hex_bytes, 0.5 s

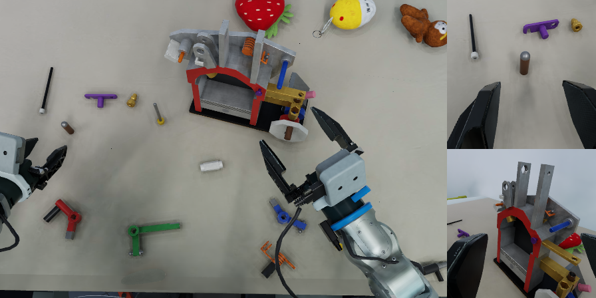R 91 462 205, -52 -6 85, 85 -15 51, 80. L -304 606 240, 23 50 84, 97 -1 -25, 52. Camera 663, 0 93 36, 100 0 0

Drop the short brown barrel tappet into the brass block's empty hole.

81379E7D9773890927002800800800800800800631
